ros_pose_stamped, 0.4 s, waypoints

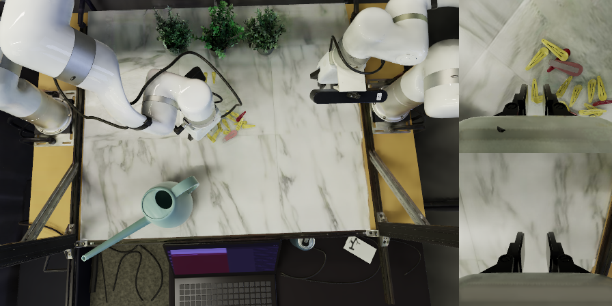R 31 -304 126, 0 0 -100, -1 -100 0, 25. L -73 54 53, 0 -1 -100, 68 -73 1, 18. Camera -310 -8 967, 17 -1 -98, -4 -100 0
right_pose: {position: {x: 0.0310, y: -0.3036, z: 0.1261}, orientation: {x: 1.000, y: -0.003, z: 0.001, w: 0.001}}
right_gripper: {position: 0.0250}
left_pose: {position: {x: -0.0731, y: 0.0535, z: 0.0529}, orientation: {x: 0.931, y: 0.365, z: -0.002, w: 0.005}}
left_gripper: {position: 0.0183}

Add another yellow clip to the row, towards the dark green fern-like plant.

right_pose: {position: {x: 0.0309, y: -0.3036, z: 0.1261}, orientation: {x: 1.000, y: -0.003, z: 0.001, w: 0.002}}
right_gripper: {position: 0.0242}
left_pose: {position: {x: -0.0726, y: 0.0555, z: 0.0132}, orientation: {x: 0.931, y: 0.366, z: -0.001, w: 0.002}}
left_gripper: {position: 0.0174}
